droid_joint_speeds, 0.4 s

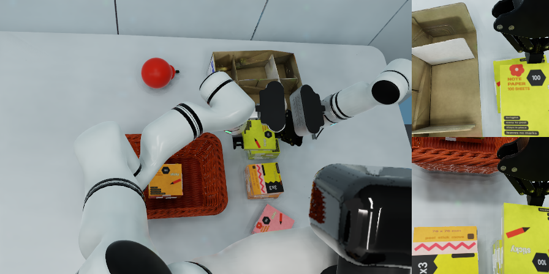R joints 53 79 -152 -75 89 42 -54, 358 -137 99, 10 32 -94, 99 1 11, 0. L joints -54 -118 118 66 138 66 -140, 362 -38 92, 18 -32 -93, -98 2 -20, 0. Camera 3 205 928, 39 -17 -91, -9 -98 15

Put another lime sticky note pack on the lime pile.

[-0.18, 0.30, 0.14, 0.60, 0.12, 0.00, -0.62, 1.00, -0.29, -0.20, 0.14, -0.83, -0.23, -0.56, 0.20, 1.00]
